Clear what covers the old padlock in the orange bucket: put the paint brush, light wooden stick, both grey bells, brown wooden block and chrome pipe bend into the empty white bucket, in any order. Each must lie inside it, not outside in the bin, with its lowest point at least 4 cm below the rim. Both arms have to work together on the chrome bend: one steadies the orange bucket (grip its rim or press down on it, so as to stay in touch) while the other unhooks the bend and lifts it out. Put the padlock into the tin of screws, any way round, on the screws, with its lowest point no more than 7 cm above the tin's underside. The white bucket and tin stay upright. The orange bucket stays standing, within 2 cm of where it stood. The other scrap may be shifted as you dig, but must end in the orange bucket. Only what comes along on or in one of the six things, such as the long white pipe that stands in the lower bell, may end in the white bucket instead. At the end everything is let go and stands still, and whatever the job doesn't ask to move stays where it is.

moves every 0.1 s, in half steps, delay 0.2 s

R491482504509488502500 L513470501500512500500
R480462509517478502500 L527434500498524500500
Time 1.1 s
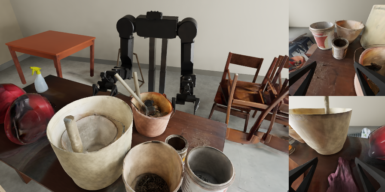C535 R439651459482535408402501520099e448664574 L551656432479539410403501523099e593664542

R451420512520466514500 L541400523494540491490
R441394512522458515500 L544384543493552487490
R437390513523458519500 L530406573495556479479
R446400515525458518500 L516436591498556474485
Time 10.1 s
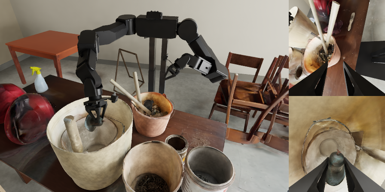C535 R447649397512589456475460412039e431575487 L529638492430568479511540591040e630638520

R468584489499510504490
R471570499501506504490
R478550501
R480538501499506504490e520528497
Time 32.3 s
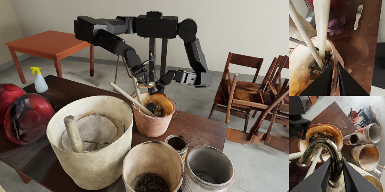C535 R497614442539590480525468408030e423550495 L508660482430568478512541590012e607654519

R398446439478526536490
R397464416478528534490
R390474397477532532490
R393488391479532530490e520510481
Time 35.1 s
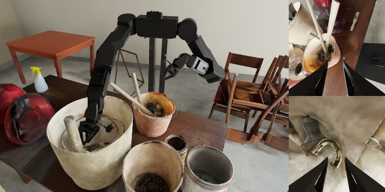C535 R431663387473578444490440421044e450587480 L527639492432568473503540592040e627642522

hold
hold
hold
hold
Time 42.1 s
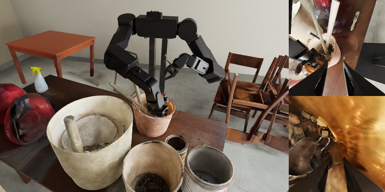C535 R525679437530594486575468442033e460589478 L527639492432568473504540592040e627642522

hold
R499496496
R499496496
R497496497
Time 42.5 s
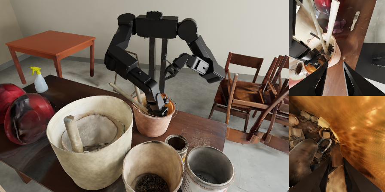C535 R524680438529595486575469442033e460590479 L527639492432568473504540592040e627642522

R498496499
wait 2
R500500502500500500467
R500500500500500500467
R500500500500500500473
R500500500500500500473
R500500500500500500473
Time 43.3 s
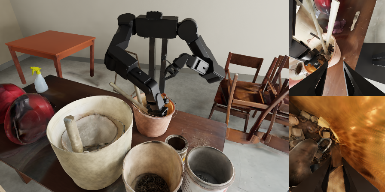C535 R524680438529595486575469442028e459589479 L527639492432568473504540592040e627642522

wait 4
R495472503
R490444509
R479410507500502500490
R472392503498504499474
R458382504500512500474
R446378513504520501474
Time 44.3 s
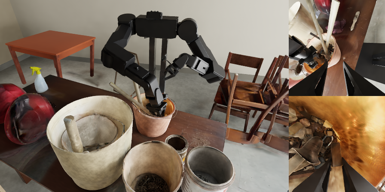C535 R520668440526595486574471440027e453583479 L527639492432568473504540592040e627642522

R434374506502524501490e416452525
R427372506504528501490e418444528
R428376501504530499490
R418378494500528506490
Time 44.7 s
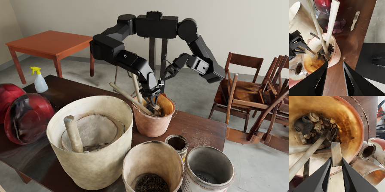C535 R506643444522597489559478422027e438568484 L527639492432568473504540592040e627642522

R409386481497532505490
R400400471497536505490
R393420452497542503490
R390430428490544502490
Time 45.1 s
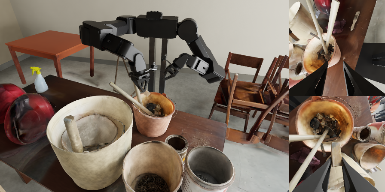C535 R493623442518597487543480412027e430556490 L527639492432568473504540592040e627642522

R387448409487548497490e467490525
R384462399483548496490e471508515
R394486395484548492490
R396514396485548491490
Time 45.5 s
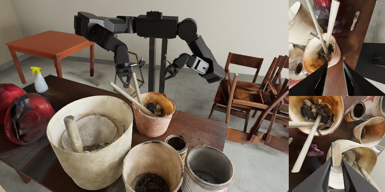C535 R473612427511596474518472406027e424550494 L527639492432568473504540592040e627642522

R403554407489544490490
R415576416491538490490
R437604435494532491490
R458620447496526491490e522588472
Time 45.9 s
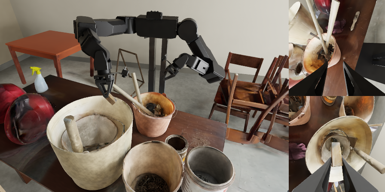C535 R453619408507592461489462408027e423557493 L527639492432568473504540592040e627642522

R474632463500518490490e528592472
R477636466501518487490
R474626471500516494490
R471618476499516496490
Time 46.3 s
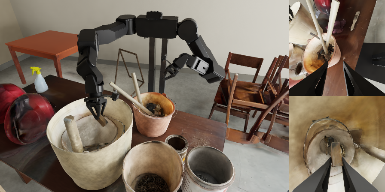C535 R447643399508590458475461412027e428572488 L527639492432568473504540592040e627642522

R473608492501510498490
R474602504502508501490
R477576506501506504490
R485560508
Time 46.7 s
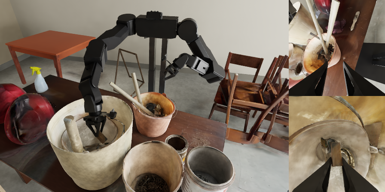C535 R444664396509589456469460414027e438584483 L527639492432568473504540592040e627642522

R493534504
R497516503
R500504500500502500517
R502504500502502500517
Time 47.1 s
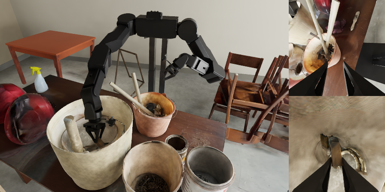C535 R442671397507590456468461414027e443589482 L527639492432568473504540592040e627642522

R500504500502500500516
R500504498e502506500
R500506502e493504504
R516502500499506486500
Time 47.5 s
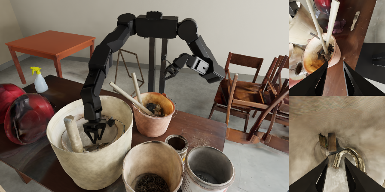C535 R440671397502590457472459413043e444589482 L527639492432568473504540592040e627642522

R499504504
R501504504e502498500
R499504504e502498500
R492500502
